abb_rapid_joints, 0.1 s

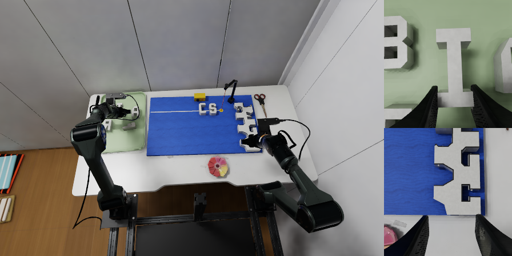R joints 8 58 -32 -10 42 14, 230 -298 175, 49 0 -87, 0 -100 0, 46. L joints 11 119 -73 -16 19 24, 480 370 68, 50 0 -87, 0 -100 0, 30. Camera -169 14 1057, 47 -3 -88, -6 -100 0
T_ROB_R: MoveAbsJ [7.9,57.8,-31.8,-9.6,41.7,14.2], vmax, fine, tool0;
T_ROB_R: g_MoveTo 46.3;
T_ROB_L: MoveAbsJ [10.8,118.5,-72.8,-16.2,19.4,24.0], vmax, fine, tool0;
T_ROB_L: g_MoveTo 29.5;

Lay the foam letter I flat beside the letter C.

T_ROB_R: g_MoveTo 45.8;
T_ROB_L: MoveAbsJ [6.2,117.1,-71.7,-9.7,18.9,14.5], vmax, fine, tool0;
T_ROB_L: g_MoveTo 9.5;
